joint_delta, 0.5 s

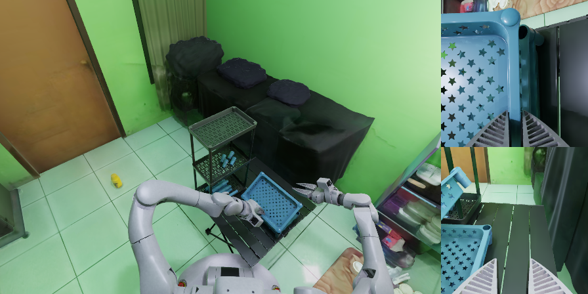R joints -36 -71 3 -88 41 -35 61, 611 -355 136, 58 62 -53, 73 -69 0, 34. L joints -68 29 121 -127 -36 26 -16, 459 -153 88, 30 -56 -77, -54 57 -62, 12. Camera -125 59 1187, 70 2 -72, 5 -100 2

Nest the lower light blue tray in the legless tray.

R500500500500500500500501 L506501507495506504508488
